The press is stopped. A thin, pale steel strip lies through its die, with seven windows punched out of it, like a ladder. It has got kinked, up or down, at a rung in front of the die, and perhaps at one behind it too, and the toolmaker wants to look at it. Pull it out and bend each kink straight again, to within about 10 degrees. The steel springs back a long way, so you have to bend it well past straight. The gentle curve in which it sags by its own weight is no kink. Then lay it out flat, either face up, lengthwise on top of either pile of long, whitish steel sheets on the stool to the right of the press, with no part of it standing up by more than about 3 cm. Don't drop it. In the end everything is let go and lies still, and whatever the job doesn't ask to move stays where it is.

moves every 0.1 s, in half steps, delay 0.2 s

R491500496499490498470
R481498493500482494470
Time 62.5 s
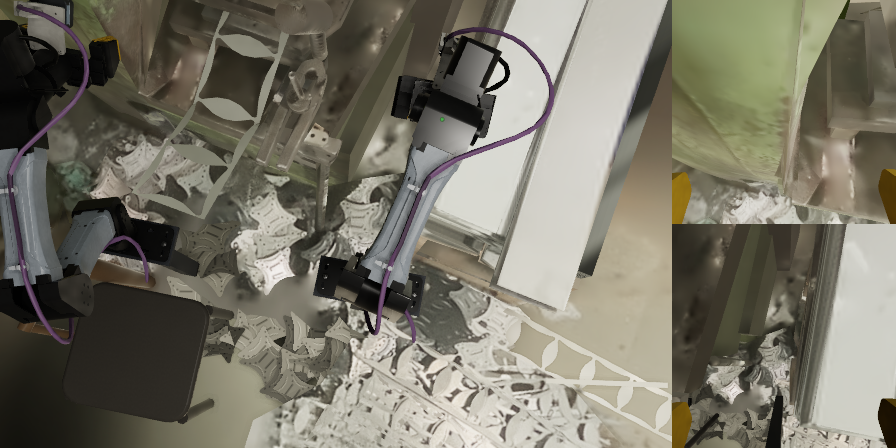C581 R544739338507585553597506477093 L402739367516557581599497483093

R467498486501468489485
R453496479501456487500
R444490476504448484500
R439486473506444484500
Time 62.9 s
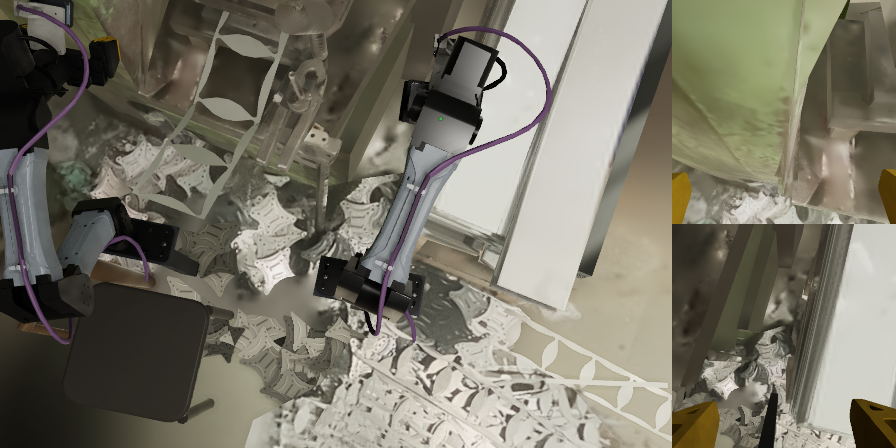C581 R542740338505585552599504485064 L402739367516557581599497483093

R434490470507442486500
R432494471505440488500
R430496471504440491500
R426496472504440493500
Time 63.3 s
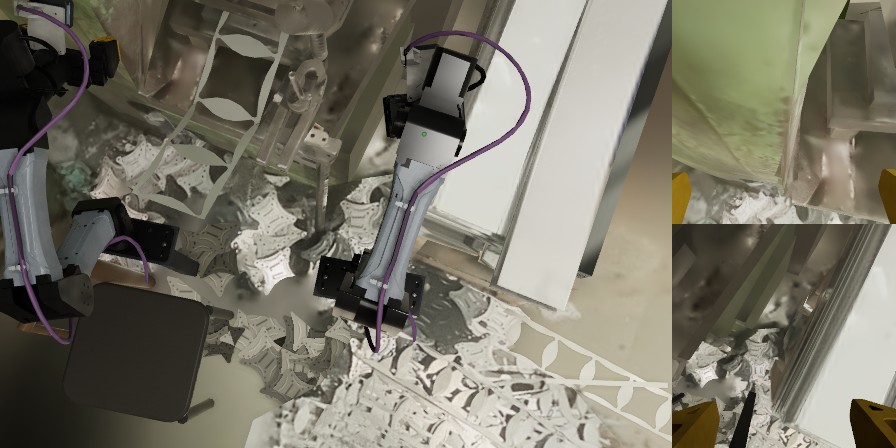C581 R534739335499584554599494510064 L402739367516557581599497483093

R423498469505440495500
R420500465505440495500
R417498462505440497500
R415498463504440499500
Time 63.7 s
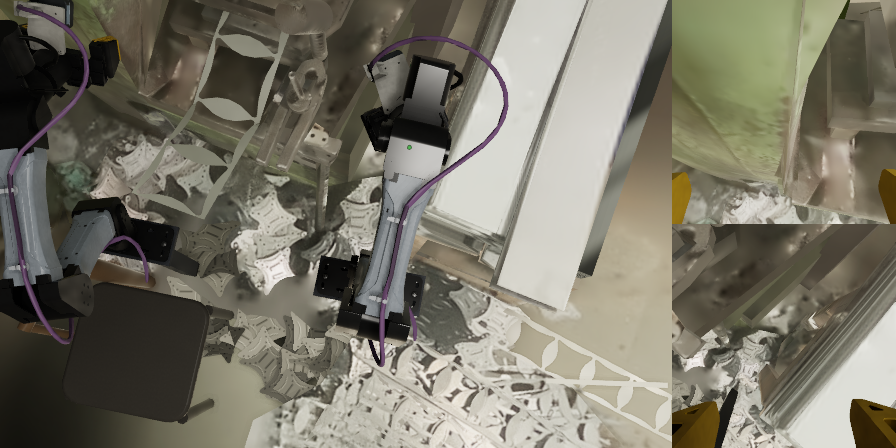C581 R525739333490583555592488536064 L402739367516557581599497483093

R413498461503440503500
R412500459502442506500
R407500455500442508500
R404498449501442510500
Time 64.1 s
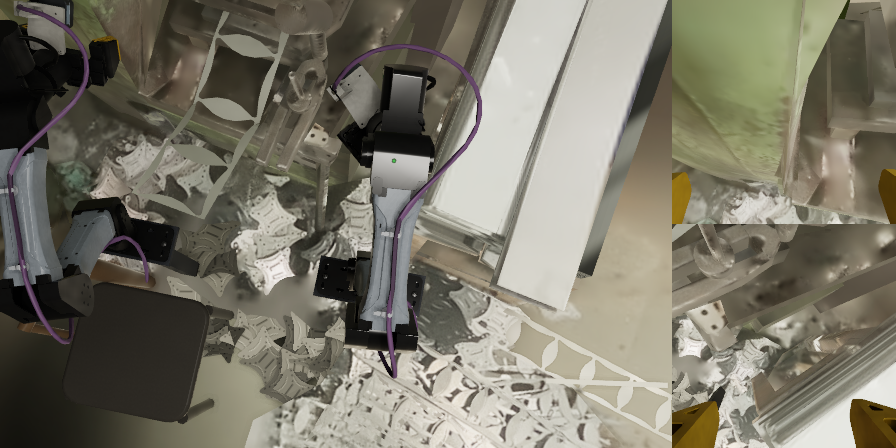C581 R514738330477582553578483560064 L402739367516557581599497483093

R400494444500442515500
R401494442498442517500
R429496451497460513500
R430496448493460514500
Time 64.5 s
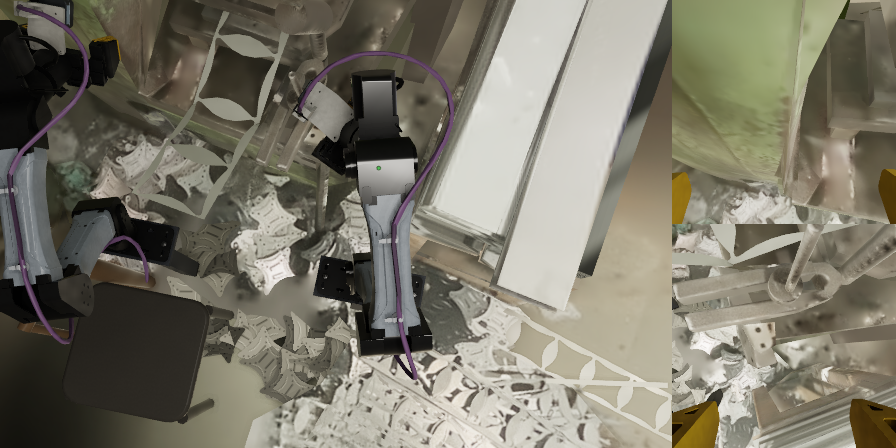C581 R500738326461580545558483580064 L402739367515557581599497483093

R425496444492458517500
R434496447492464515500
R431506467483472515500
R426514487473480515500
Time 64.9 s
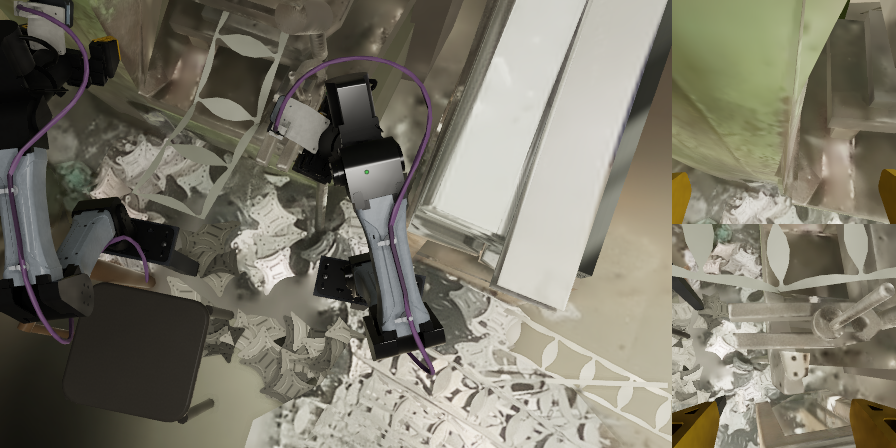C581 R490737321450579536542486590064 L402739367515557581599497483093

R415522500467484517500
R412524513463492516500
R413520521467498517500
R411512524470502518500
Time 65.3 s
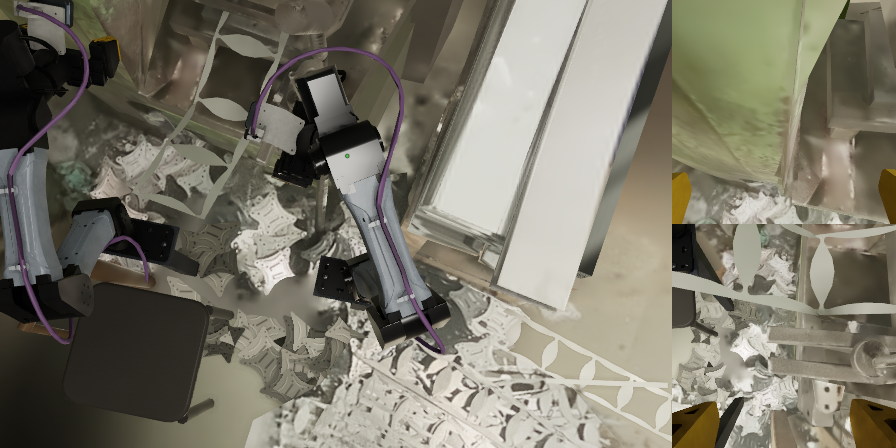C581 R480742320444581520531498595064 L402739367515557581599497483093

R434498516480502518500
R431504514479504516500
R427510513476504513500
R419516514472504512500
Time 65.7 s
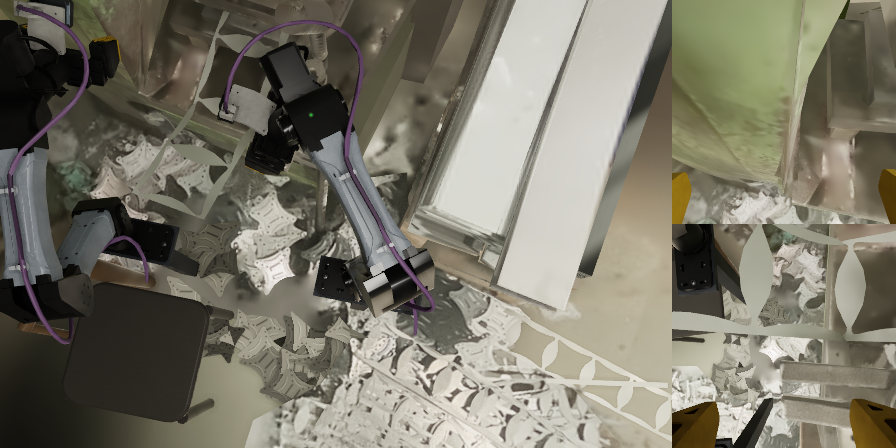C581 R470748325443582507531514594064 L402739367515557581599497483093

R433512512476504513500
R443510505480506511500
R448502499482506511500
R448504497482504509500
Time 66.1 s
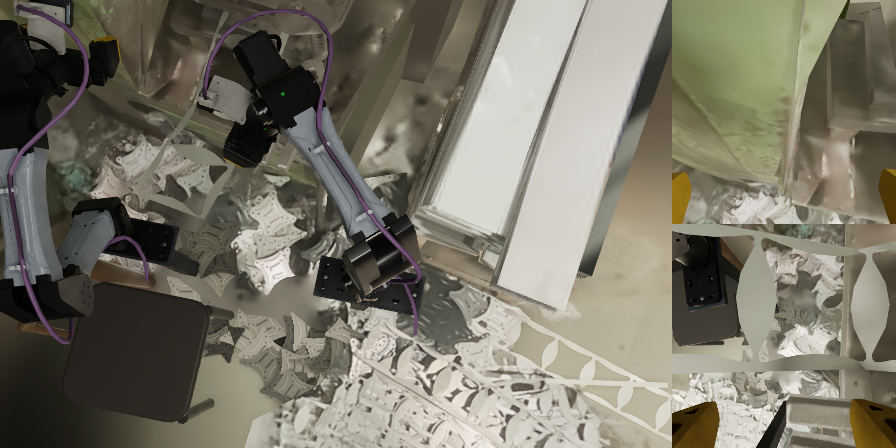C581 R461754328443582499533524591064 L402739367515557581599497483093

R452506498484502509500
R458502499486502508500
R464496495488502509500
R465494495488502509500
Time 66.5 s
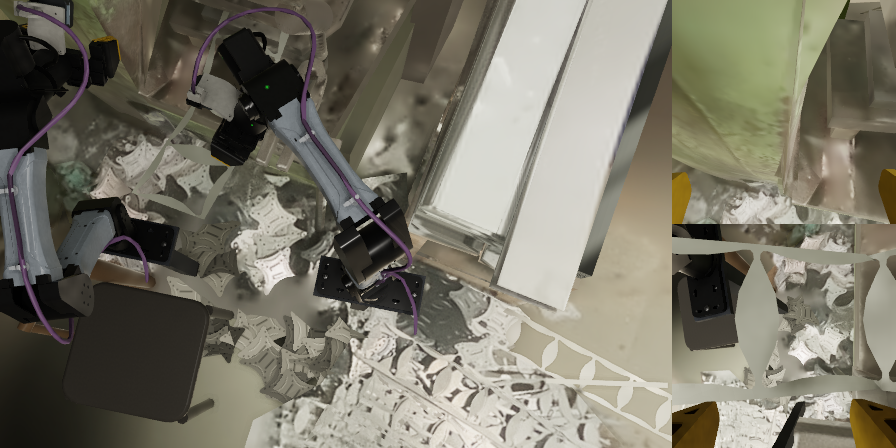C581 R456757329443582495536530588064 L402739367515557581599497483093

R467494494488500509500
R465496495488500509500
R465496495490500509500
R471492493492500508500
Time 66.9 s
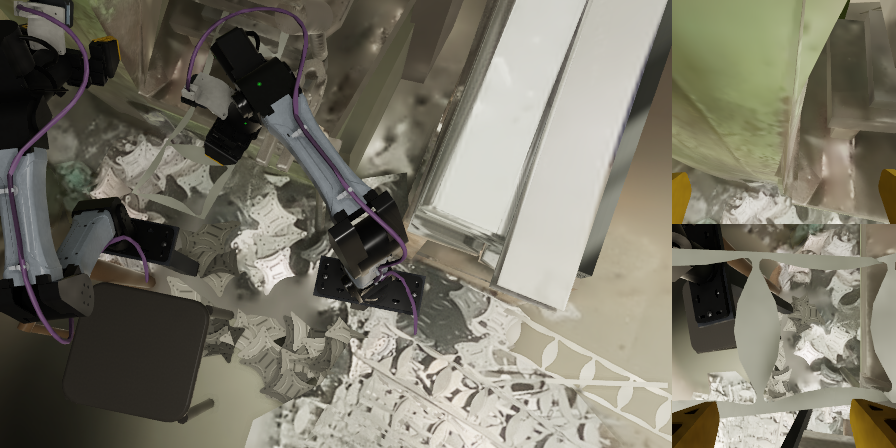C581 R453759329443582493537533587064 L402739367515557581599497483093

R475488492492498508500
R480486493494498510500
R481486493494498510500
R483486490494498508500
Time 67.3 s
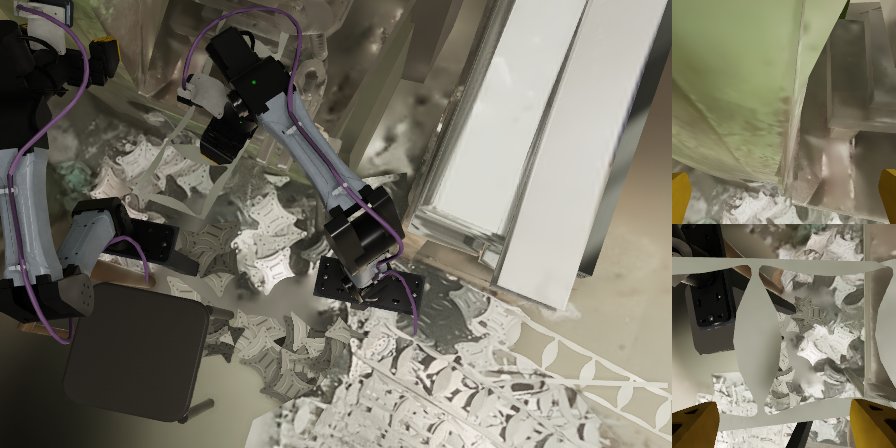C581 R451760330443582492537534586064 L402739367515557581599497483093

R483488490494498508500
R485488492493498506500
R492494492495498503500
R497498495
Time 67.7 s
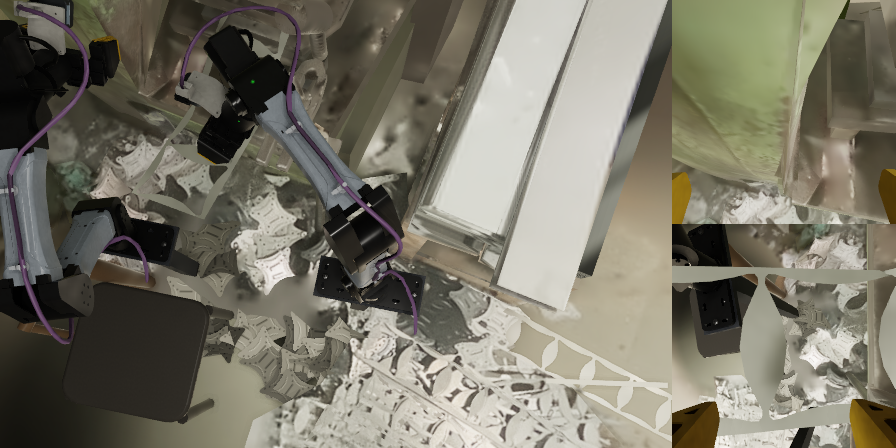C581 R450759330441580491536536586064 L402739367515557581599497483093

R502502493
R503502495
R503502497
R503502497
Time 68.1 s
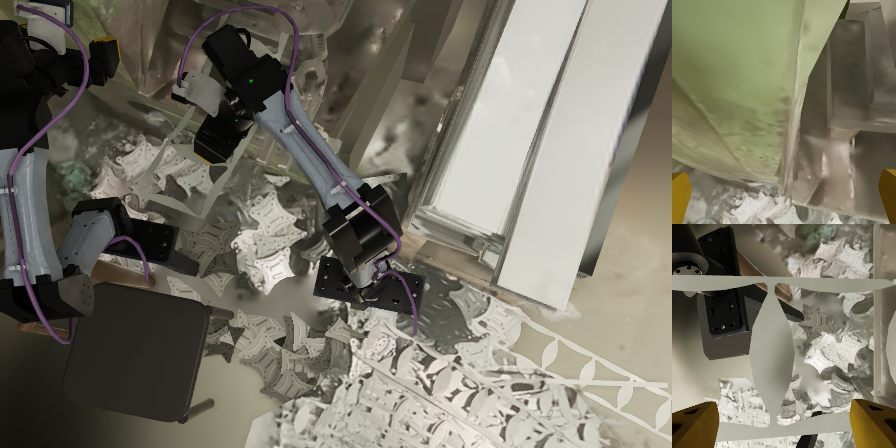C581 R449758329439579490535538586064 L402739367515557581599497483093

R503502497
hold
hold
hold
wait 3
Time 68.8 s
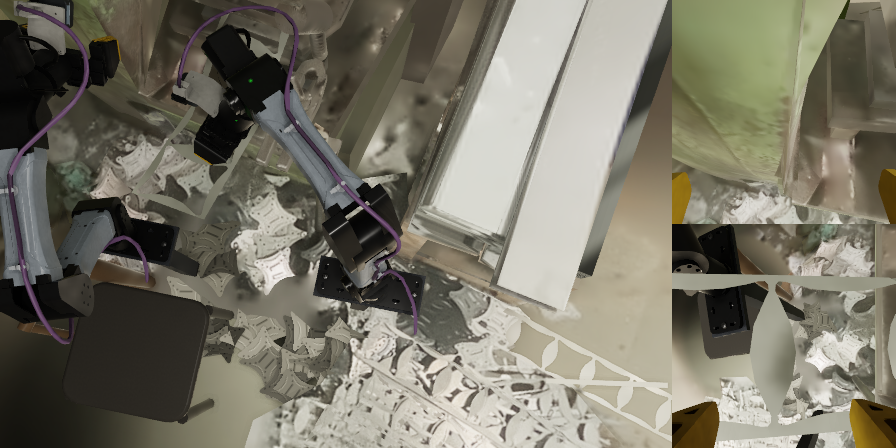C581 R449758329440579489535538586064 L402739367515557581599497483093

R489524489501500502500
R478544479499500504500
R472558474498500507500
R476530488505502509500
R472510503510504514500
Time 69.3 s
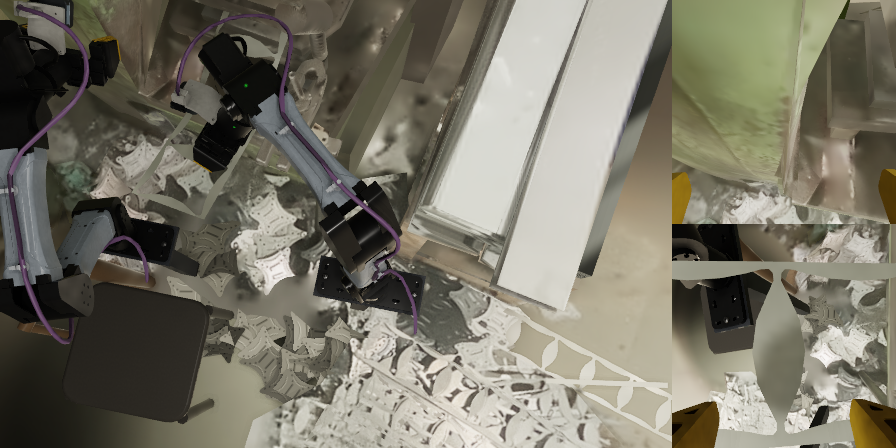C581 R448764326442580485535541584064 L402739367515557581599497483093

R472502510514502515500
R474508505512502513500
R476508502509502512500
R479504506509502510500
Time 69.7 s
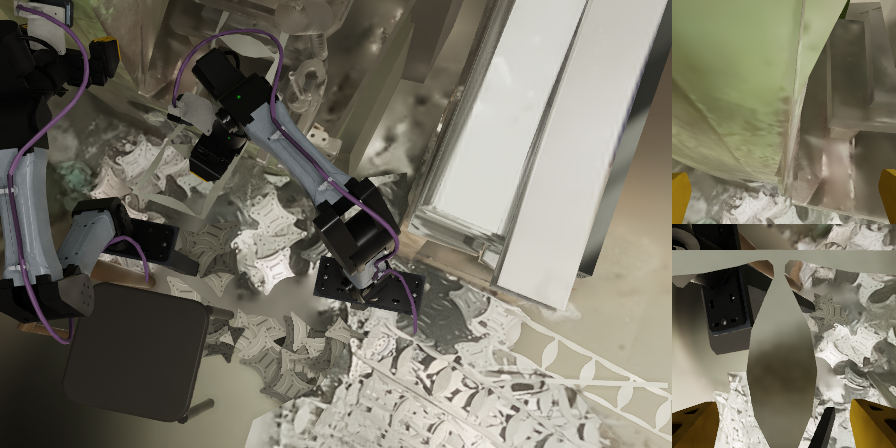C581 R445770324442580484535542584064 L402739367515557581599497483093

R481502507511502510500
R483504507508502508500
R485508504508502508500
R487510506508502506500
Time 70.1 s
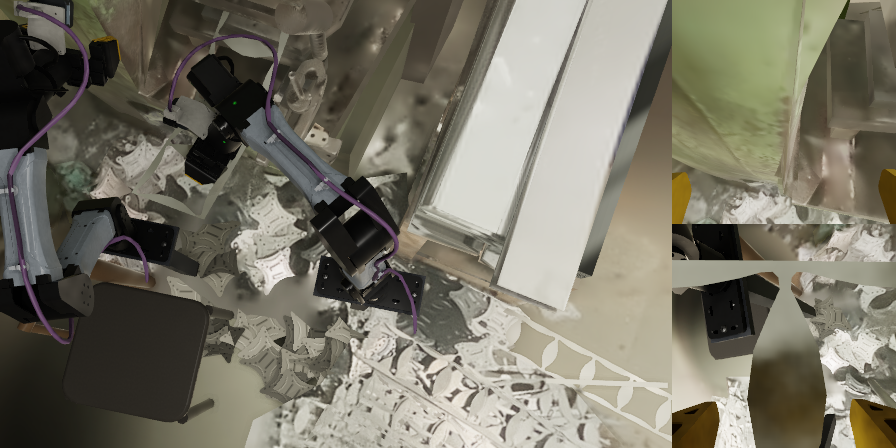C581 R442772323440579485534542584064 L402739367515557581599497483093

R489508505508502506500
R492502508508502506500
R494500510508502506500
R496500509507502504500
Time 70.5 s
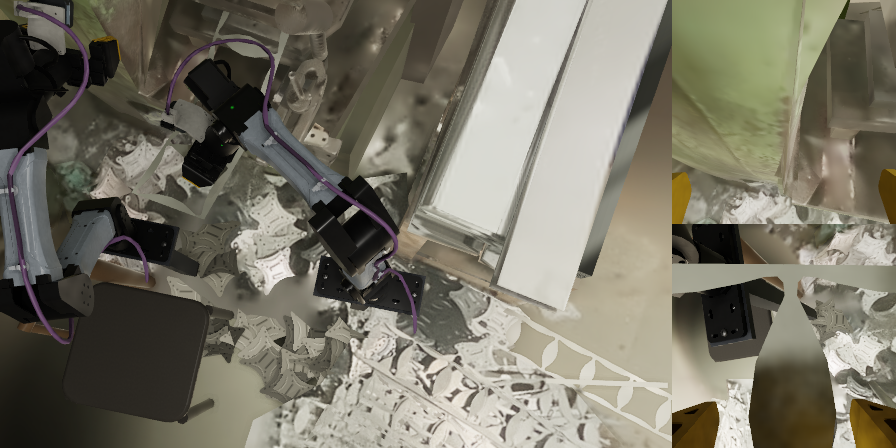C581 R441774323440578485534542584064 L402739367515557581599497483093

R498500507507502504500
R498500507507502504500
R500498506505502505500
R500492506507500504500
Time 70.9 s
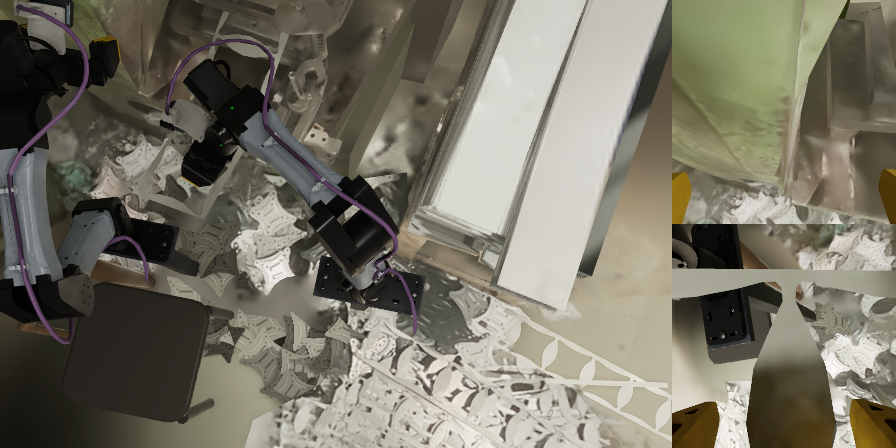C581 R440775323439578486534542584064 L402739367515557581599497483093

R499490504505500503500
R501490504
R502494501
hold
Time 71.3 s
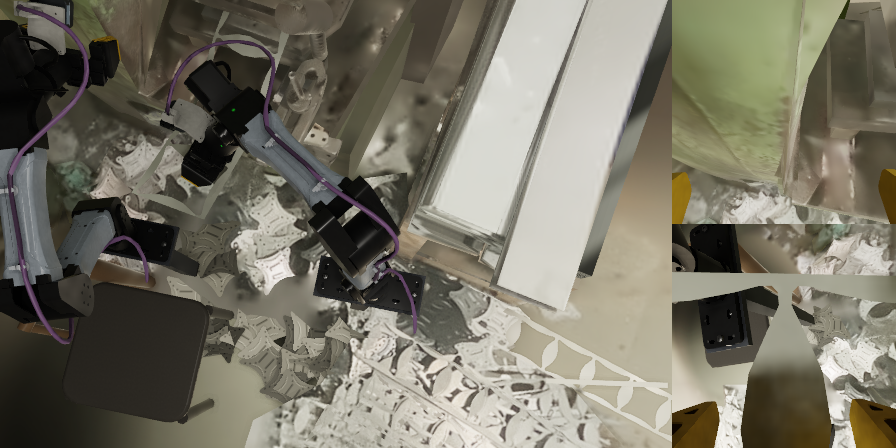C581 R440775323438577487534541585064 L402739367515557581599497483093

hold
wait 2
R501500502502500499460
R501500502502500499460
R501498502500500500460
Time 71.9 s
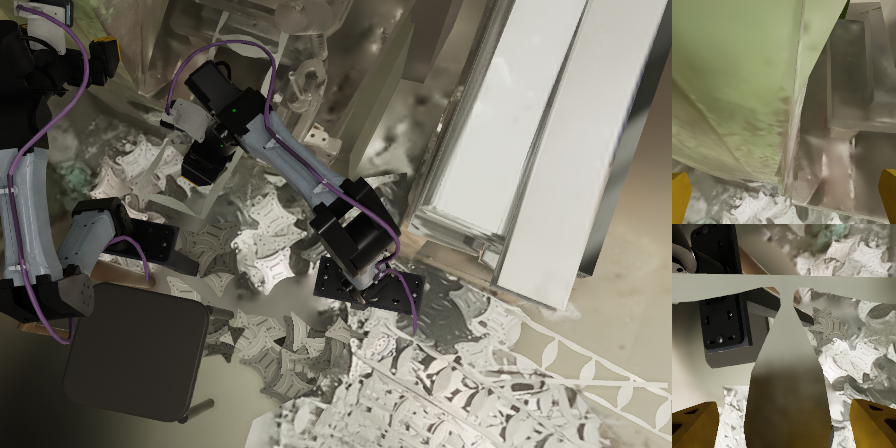C581 R440774324438577487534541585054 L402739367515557581599497483093

R500498500500500500465
R500498500500500500465
R500498500500500500465
hold
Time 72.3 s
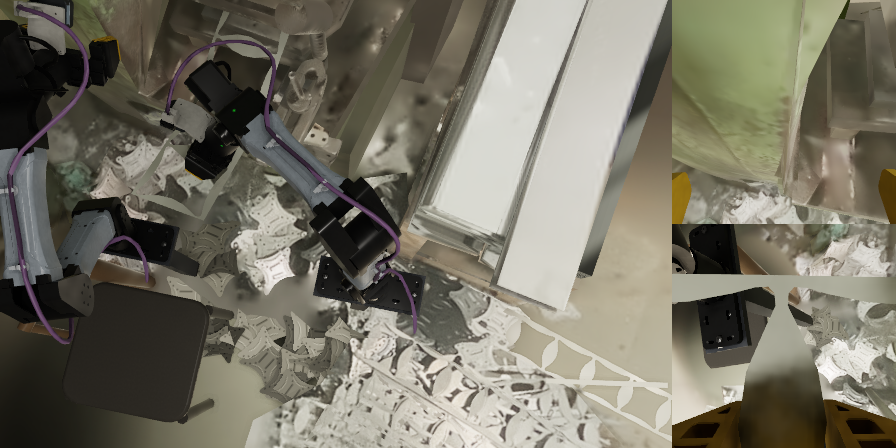C581 R440774324438578488534540585035 L402739367515557581599497483093

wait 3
R499488482502498499490 L503502497498504501470
R499476465501498498490 L505504497499506502470
R497464443503496495490 L521514484494520508484
R497460426501494496490 L533524470491536513500
R495462419498494494490 L545530461488548516500
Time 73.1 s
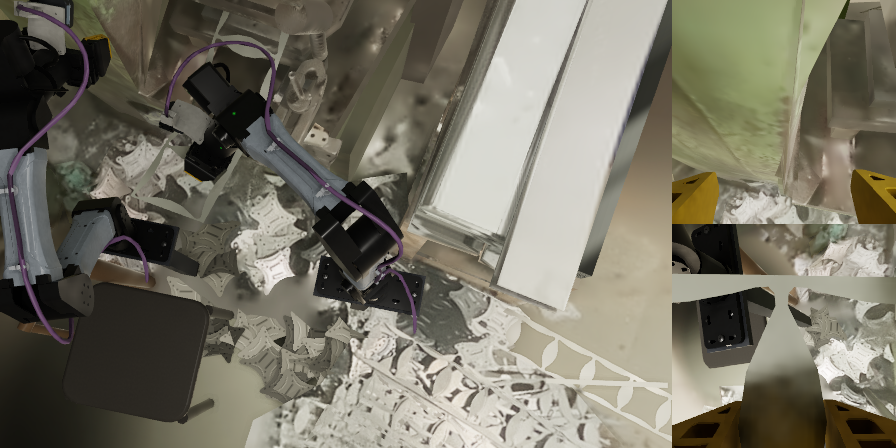C581 R440772322438578489533539586035 L402740367516557581598497483064

R497464420501496496490 L552530455488556516500
R498468422 L555524452490560515500
R498470424501500496490 L557518450492562515500
R499476426500500494490 L560508447495564512500
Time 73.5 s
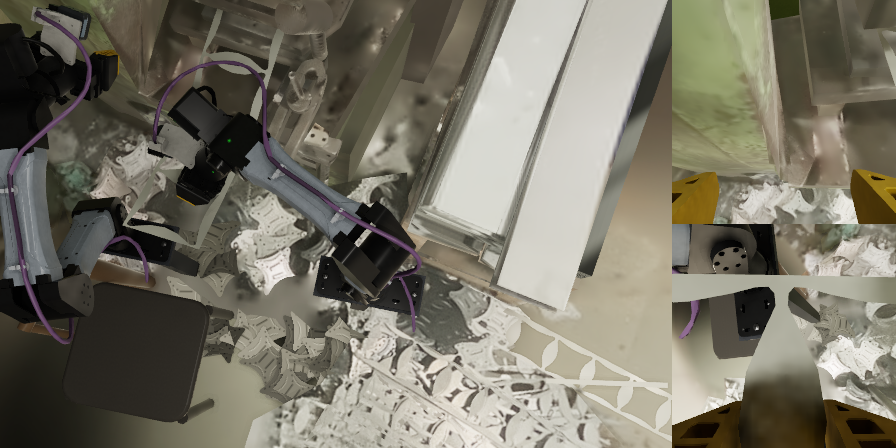C581 R438765309439579487529537588035 L406744363525563574594504465064

R499482426500502494490 L562500446499564511500
R497488426500502494490 L564490444500566508500
R497490426 L562488444502566508500
R497496426503504495490 L559484443502566508500
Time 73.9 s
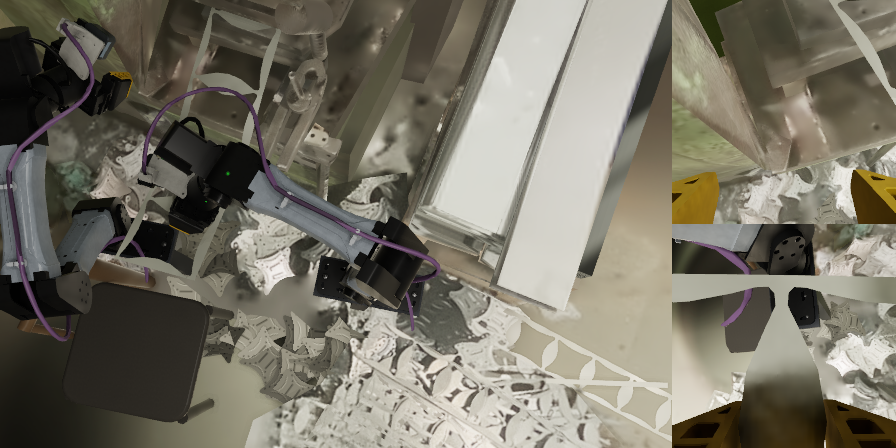C581 R437760296440579486527536589035 L413747356539568562580508441064

R499504428503504495490 L559484443502566508500
R499510428503504495490 L559480443500566508500
R496510431503504495490 L558480445500564508500
R492506432503506497490 L561482450498562507500
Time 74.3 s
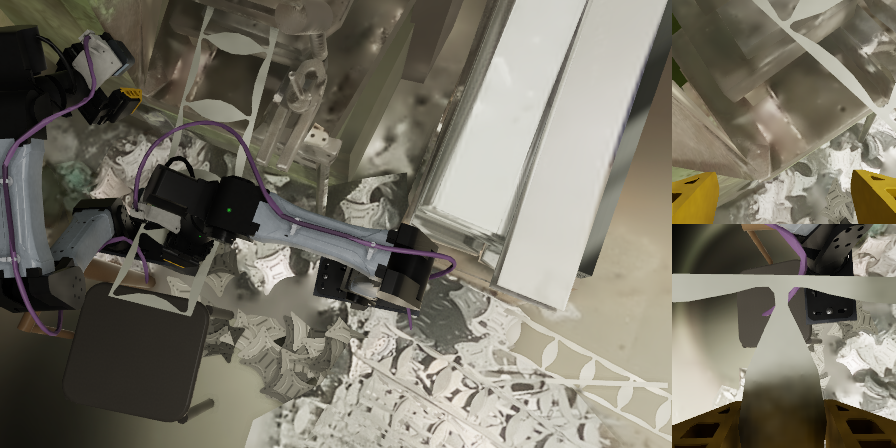C581 R436757282441579484524536590035 L419746350551570550559514421064

R489506435504506499490 L564486454494562508500
R487504435504508501490 L570488459492560508500
R487504435504508501490 L571488462492558508500
R484504440505508503490 L567494465492554510500
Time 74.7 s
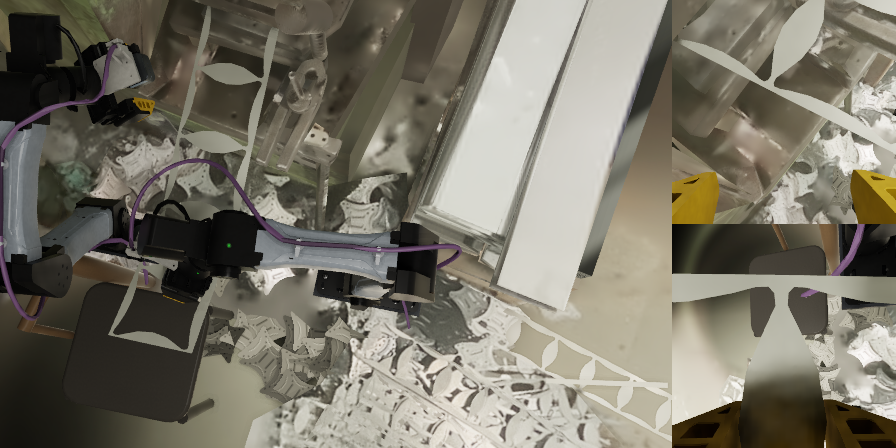C581 R437757268444581482522536591035 L428744346559574533532517407064

R481504451505510505490 L557494466492546510500
R478502464505510505490 L546496469494538510500
R477502483506510507490 L534500472494530510500
R477502498505510505490 L526502474494524510500
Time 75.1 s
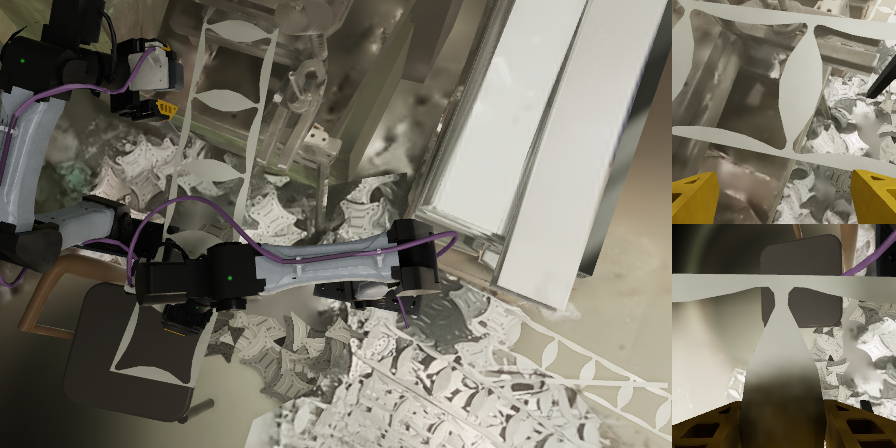C581 R437757256445582481521535591035 L439743343562577515504515401064

R475502507505510505490 L521500478494520510500
R477504506505508505490 L517500479494516510500
R477504506505508505490 L513500480496514507500
R477504506505508505490 L511500480494514508500
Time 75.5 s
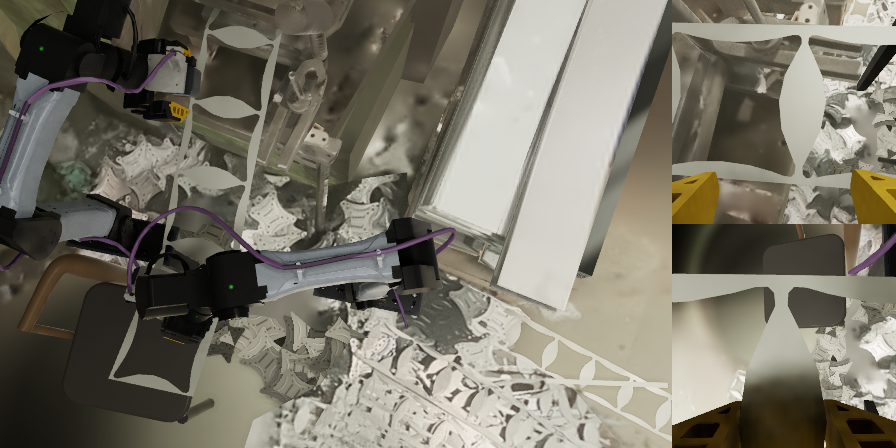C581 R437757254445581482522536591035 L445743342561579507492516402064

R481504505505506503490 L511500480494512508500
R485506504 L512500482494512508500
R490506503 L507502480496510507500
R496502499 L500500484495506505500
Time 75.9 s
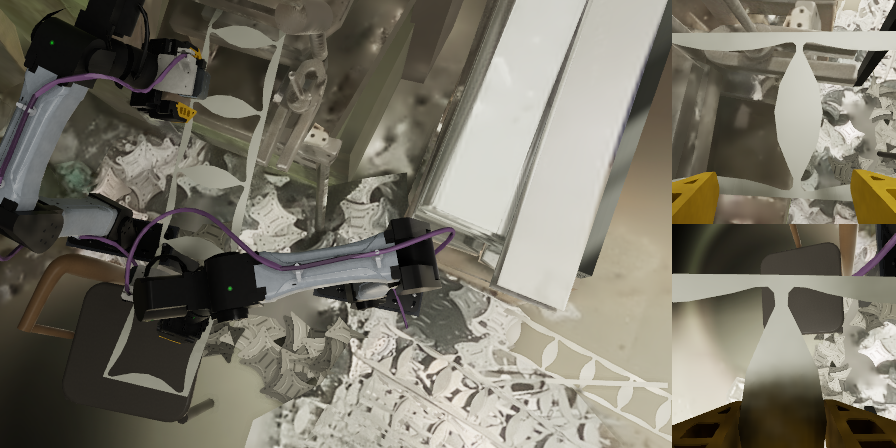C581 R435757254443580484524535591035 L448744342559580504486515402064

L496498485495504505500
L496498485495504503500
L496498485495504503500
L496498485495504503500
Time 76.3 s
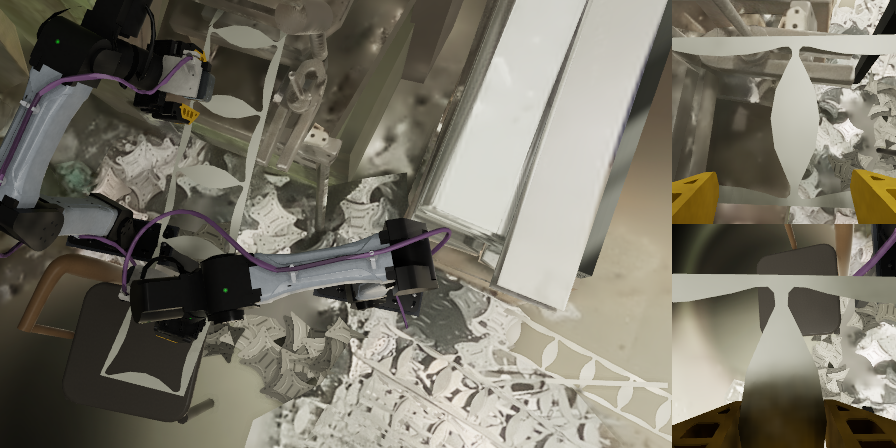C581 R434758254443581486525534591035 L449744341558581503484515402064

L496498486495504503500
L497500490
L498500494
hold
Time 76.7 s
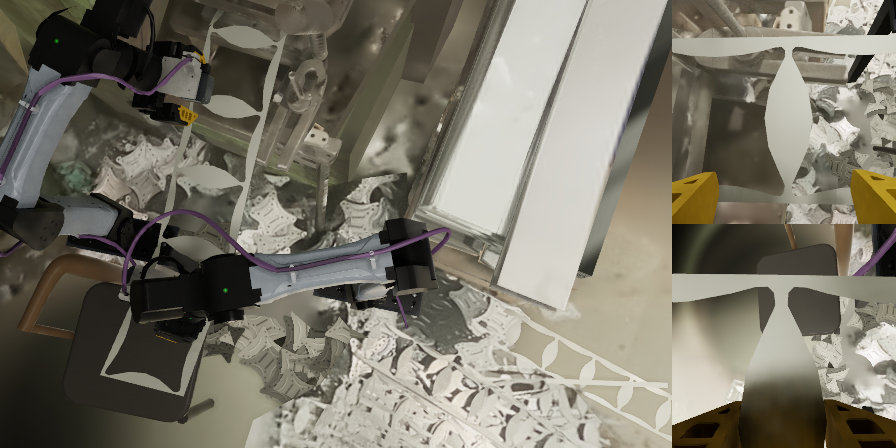C581 R434758254443581486525534591035 L448743340557582501483514403064

hold
hold
hold
hold
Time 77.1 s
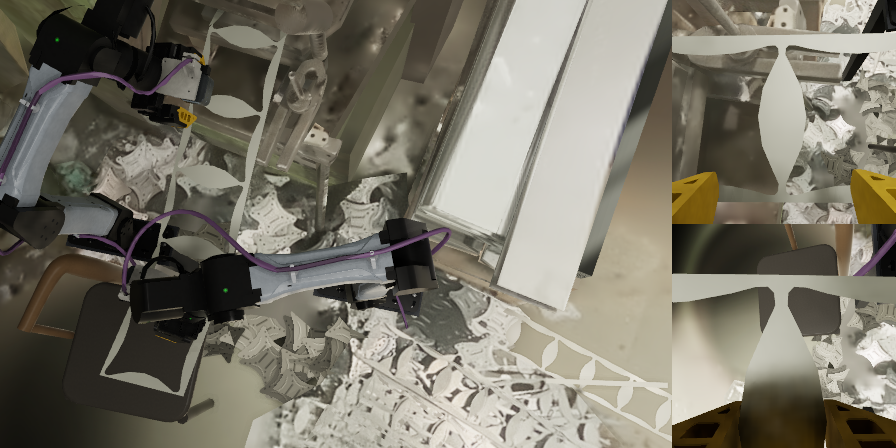C581 R434758254443581486525534591035 L448744339557582500482512402064

L519522501499500496500
L533540501497502497500
L542554501495502495500
L533538508497498495500
L530530513500494494500
L530528511500494494500
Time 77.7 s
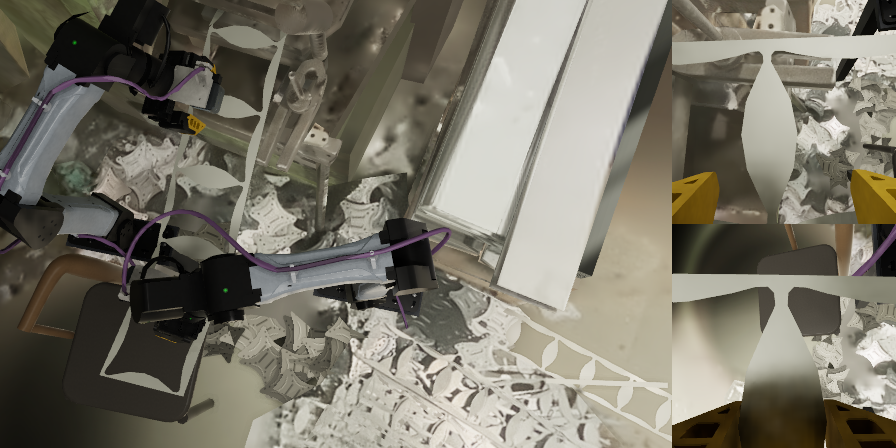C581 R434758254443581486525534591035 L451749337556583495478509403064

L527534507499494496500
L523528508501494496500
L520522511501492496500
L517522510503494497500
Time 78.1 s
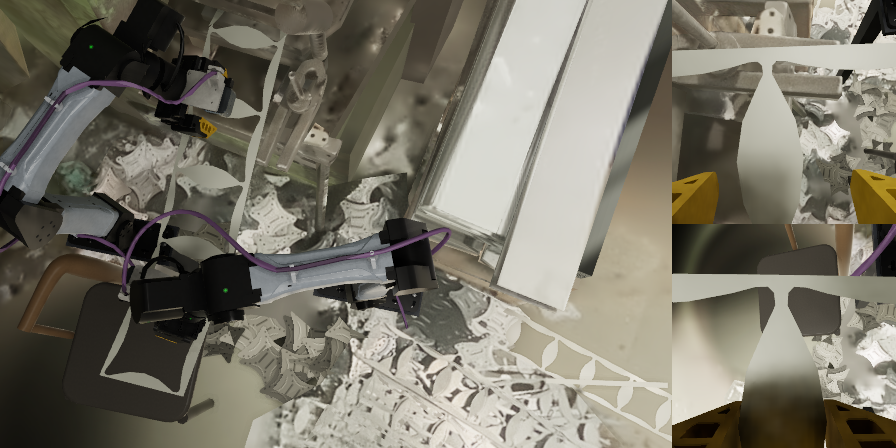C581 R434758254443581486525534591035 L455753337557582495478509403064

L515522510501494498500
L515522508501494498500
L513522509501494498500
L511518510501494498500
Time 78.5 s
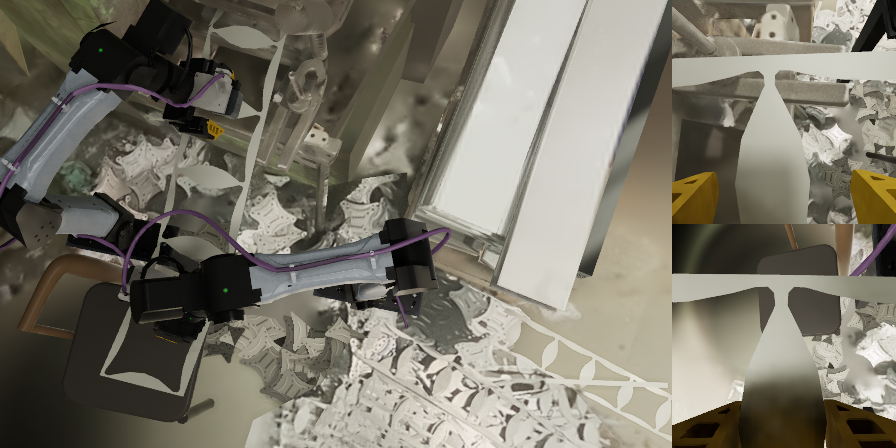C581 R434757254443581486525534591035 L457755338557582495478509403064

L506514509502494499500
L505510509502494499500
L502510508502494499500
L502510508502494499500
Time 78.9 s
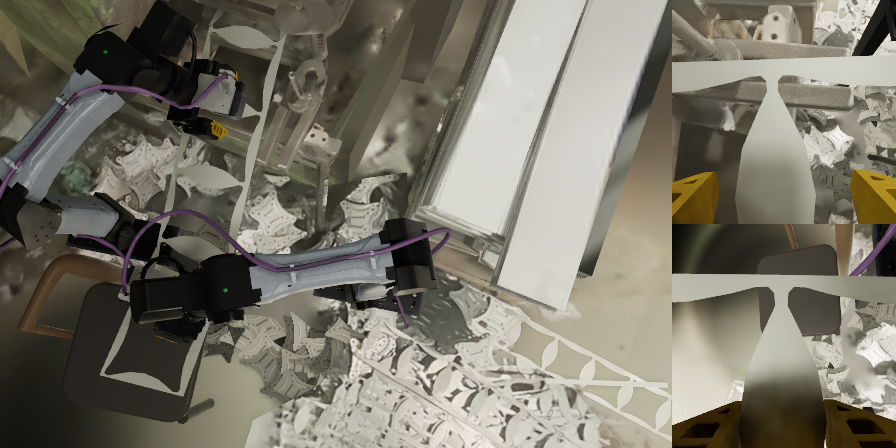C581 R434757254443581486525534591035 L459756338558581495478510403064

L502510508502494499500
L502508506
L501502504
hold
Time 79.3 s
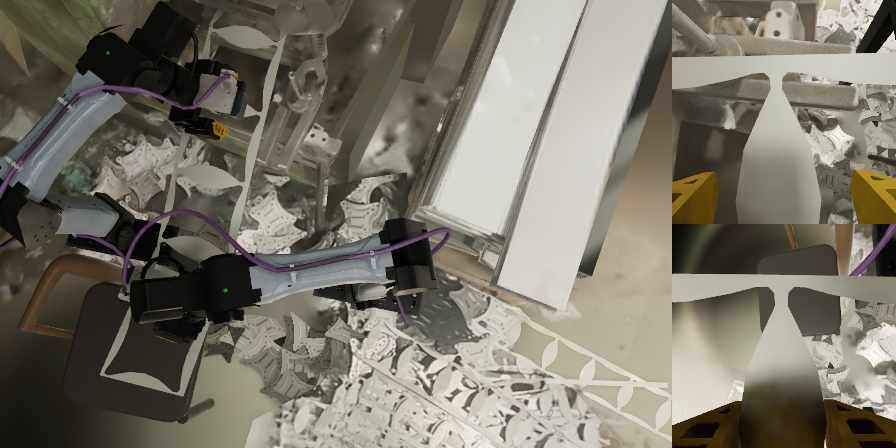C581 R434757254443581486525534591035 L459758338557582496480510403064

L500496500
L497496497
L497496497
L497496497
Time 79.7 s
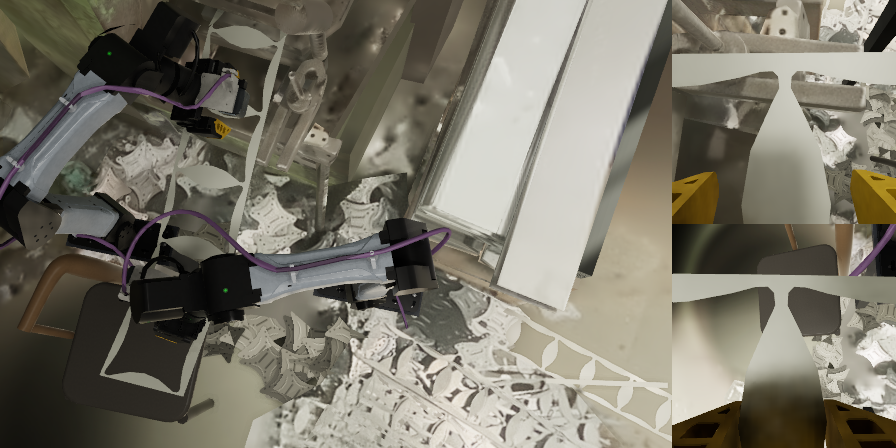C581 R434757254443581486525534591035 L459758339558582497481510402064

hold
hold
hold
hold
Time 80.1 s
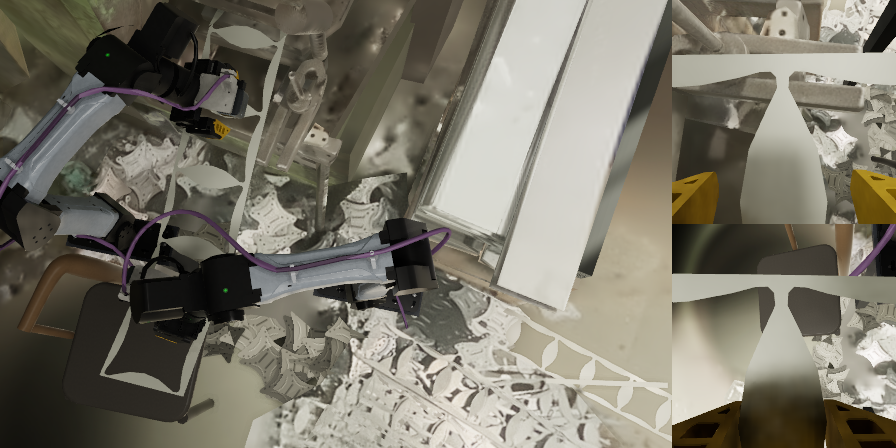C581 R434757254443581486525534591035 L459758339558581498481511402064

L499500498498500501460
L499500498498500501460
L499500498498500501460
L499500498498500501465
L499500498498500501465
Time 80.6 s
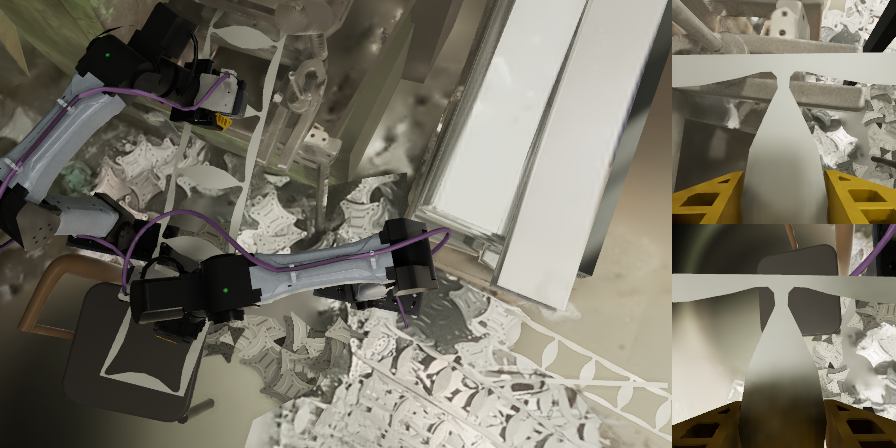C581 R434757254443581486525534591035 L459758339558581498481511402036

L499500498498500501465
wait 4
R500508500508500498490
R499516498518500497490 L500500500498500501490
R499530496531500492490 L500498500496500499490
R496542499542500489490 L501498502496502499490
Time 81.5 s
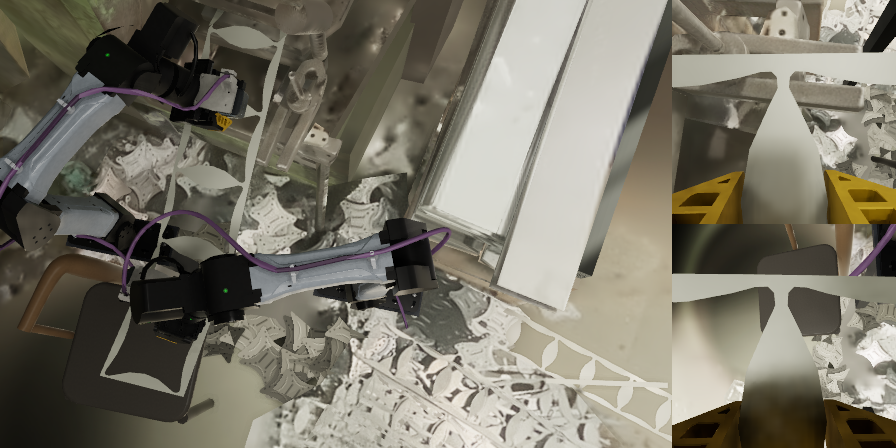C581 R435758254443581486525533591035 L459758339558582497482510402036

R495550505550502487490 L503496503496504499490
R497552511552502486490 L505496505496504499490
R500552515554502485490 L506500507496504499490
R501550518555500487490 L506504509496504499490
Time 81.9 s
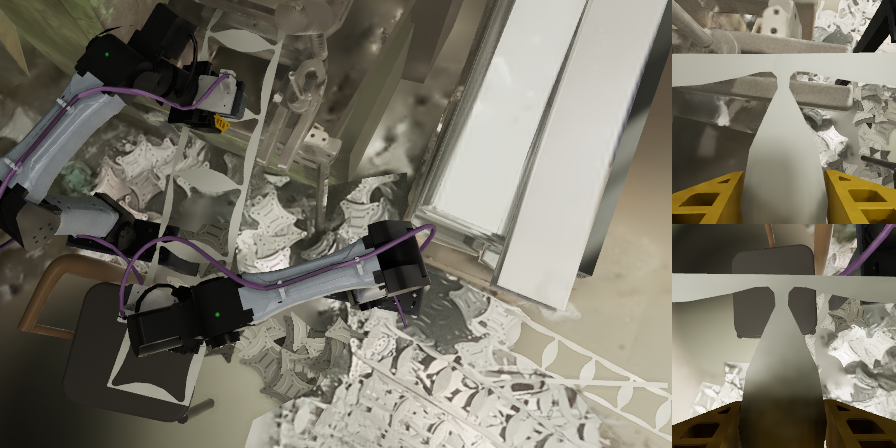C581 R434762252446584501525515596035 L458758337557582495482506402036

R504550522556500485490 L505504511496502499490
R505550526558500484490 L506502513496502499490
R508550531562498483490 L506500513496502499490
R509548533562498483490 L506500513496502499490
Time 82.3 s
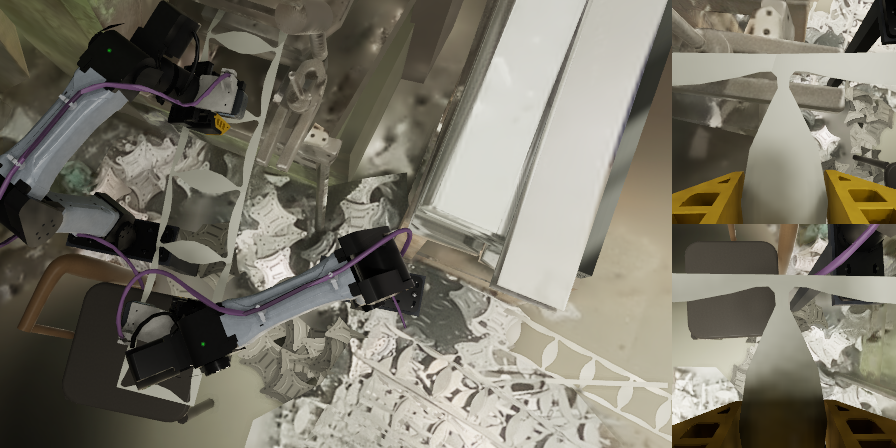C581 R434769252451585520525492596035 L458758336556582491481502402036

R512544536564496483490 L506500515
R514544538566496482490 L506500515498500499490
R518544543568496482490 L507500517498500499490
R521542546570496481490 L507500519
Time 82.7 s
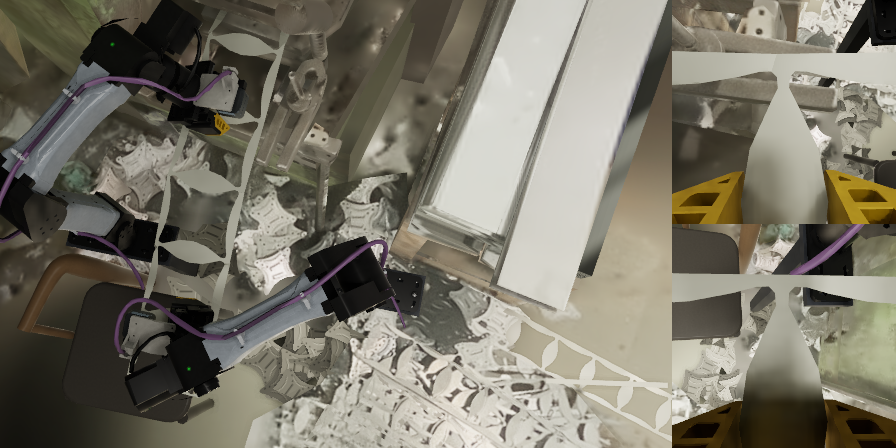C581 R434776254456581539525469592035 L458758336555583487480498402036

R524538551571494479490 L508500521498498499490
R525534553573494478490 L508500521
R525522545559494482490 L508500521499498496490
R525514545559494480490 L505500519497498497490
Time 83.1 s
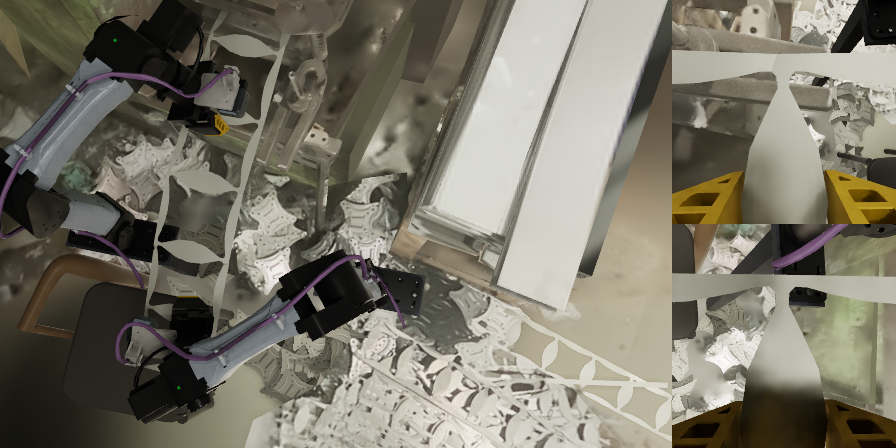C581 R434782257460572557523448582035 L458758335554583484479495402036

R526508545557494481490 L505500519
R524506543559494482490 L507500517496496499490
R523506539556492483490 L504498514
R525500539554492484490 L503498512
